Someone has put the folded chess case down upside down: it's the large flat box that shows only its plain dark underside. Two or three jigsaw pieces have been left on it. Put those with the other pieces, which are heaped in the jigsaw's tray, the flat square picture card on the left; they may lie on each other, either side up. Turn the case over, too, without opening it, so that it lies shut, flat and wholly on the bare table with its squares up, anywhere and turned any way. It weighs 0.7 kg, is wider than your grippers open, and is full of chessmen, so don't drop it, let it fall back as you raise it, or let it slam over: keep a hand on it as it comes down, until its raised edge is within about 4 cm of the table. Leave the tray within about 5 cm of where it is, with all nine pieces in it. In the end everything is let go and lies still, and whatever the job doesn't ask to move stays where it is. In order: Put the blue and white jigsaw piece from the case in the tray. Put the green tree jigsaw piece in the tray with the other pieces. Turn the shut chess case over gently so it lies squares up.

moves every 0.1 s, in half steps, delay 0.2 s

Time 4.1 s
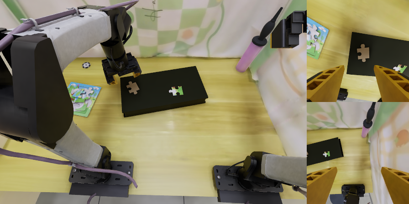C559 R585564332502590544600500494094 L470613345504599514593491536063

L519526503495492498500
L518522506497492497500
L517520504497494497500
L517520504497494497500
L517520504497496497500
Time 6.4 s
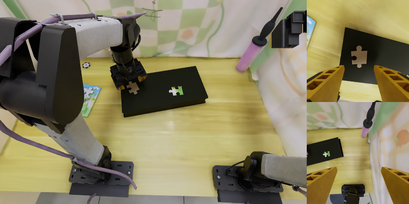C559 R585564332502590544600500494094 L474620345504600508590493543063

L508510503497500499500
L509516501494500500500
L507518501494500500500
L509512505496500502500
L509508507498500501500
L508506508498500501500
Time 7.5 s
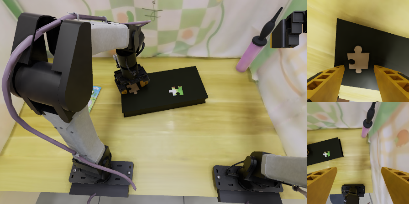C559 R585564332502590544600500494094 L476628344502600499590499544063

L502504510500500500500
L501508508498500501500
L501512508496500502500
L500500500500500500500
L500500500
hold
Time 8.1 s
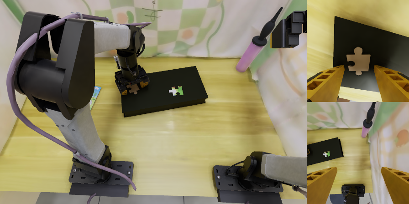C559 R585564332502590544600500494094 L476629344502600498590499544062

hold
L499506498498500501500
L498512494496500502500
L498514494
L498514494494500502495
L498514494494500502495
L497512493494500502490
L497512493494500502490
L497512493494500502490
L497512493494500502490
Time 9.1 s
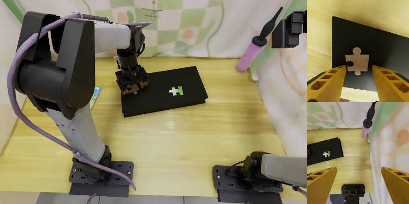C559 R585564332502590544600500494094 L476629344503600498590498544050

L497512493494500502490
L497512493494500502490
L497512493494500502490
L497512493494500502495
L497512493494500502495
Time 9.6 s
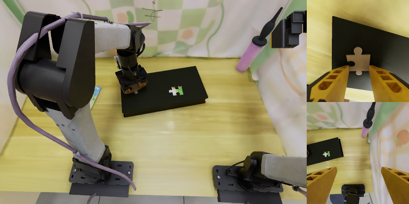C559 R585564332502590544600500494094 L476629344503600498590498544040

L497512493494500502495
L497512493494500502505
L497512493
L497512493
L497512493
L497512493
L497512493
L497512493
L498470501510500498500
L502428510526500494500
L488424507526504494500
L478424509524510494500
L459446500513518499500
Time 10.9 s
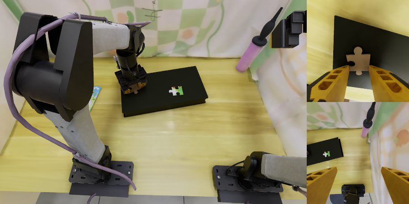C559 R585564332502590544600500494094 L476624344504600504590494544040

L440462491504522500500
L431464490505528502500
L430462488507532501500
L432464488507534501500
L430468488504534500500
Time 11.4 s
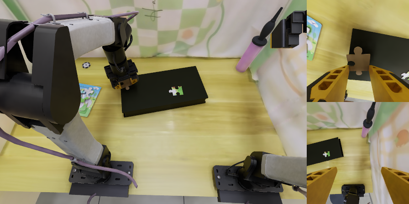C559 R585564332502590544600500494094 L465619343505600505594494533040

L433476489504536500500
L433480489504536500500
L434486489505536502500
L434490489505536502500
L434496487505538502500
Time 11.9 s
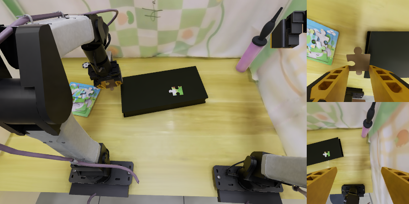C559 R585564332502590544600500494094 L451619341505600502598495516040

L433498489505538502500
L432504492503538503500
L433508496503538503500
L432516494501538502500
L432522492499538503500
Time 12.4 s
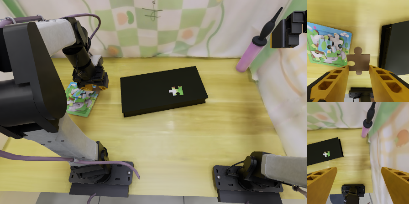C559 R585564332502590544600500494094 L438621339505600501600495498040

L429526491499538503500
L429526491499538503500
L433526489499536503500
L440524491500534504500
L448518494500530504500
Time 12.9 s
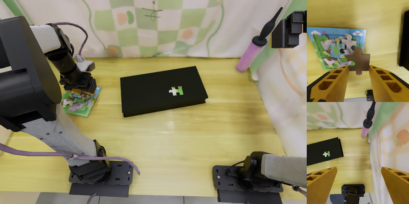C559 R585564332502590544600500494094 L427627338506600498598494481040

L465510493500522504500
L467506494500518504500
L466504497502516506500
L464506496500514504500
L465506495500512504500
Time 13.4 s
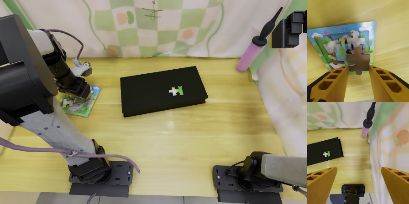C559 R585564332502590544600500494094 L421631338505600498595494469040

L468504496500512504500
L468502501502510506500
L468500501502510506500
L470500500502508506500
L474496500502506506500
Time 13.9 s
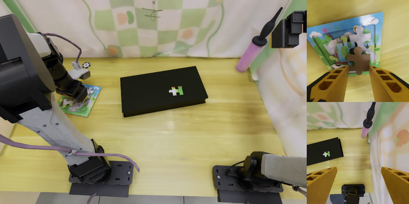C559 R585564332502590544600500494094 L418633337505600496593494463040

L478494500502504506500
L481492501
L481492501
L481492501
L481492501
